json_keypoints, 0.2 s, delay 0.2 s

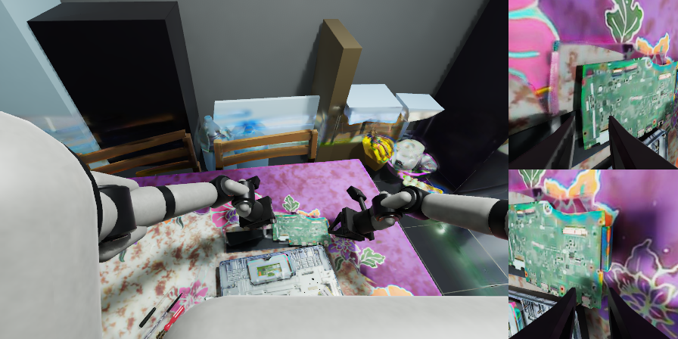R 446 -174 40, 20 52 -83, 0 -84 -54, 26. L 478 13 46, 19 -53 -83, -3 -85 53, 27. Base. Camera 66 58 695, 69 0 -72, 0 -100 0
{"right": {"points": [421.4, -237.2, 139.6, 445.5, -154.7, 52.7, 445.5, -193.9, 27.9]}, "left": {"points": [455.0, 76.8, 145.0, 477.2, -6.6, 58.3, 478.5, 33.4, 33.1]}, "base": [0.0, 0.0, 0.000]}

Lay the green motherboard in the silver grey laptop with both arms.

{"right": {"points": [418.4, -231.1, 118.9, 441.4, -147.4, 32.7, 441.4, -187.5, 7.0]}, "left": {"points": [450.0, 72.0, 121.7, 471.2, -11.3, 34.8, 472.4, 28.5, 9.6]}, "base": [-0.1, 0.0, 0.000]}
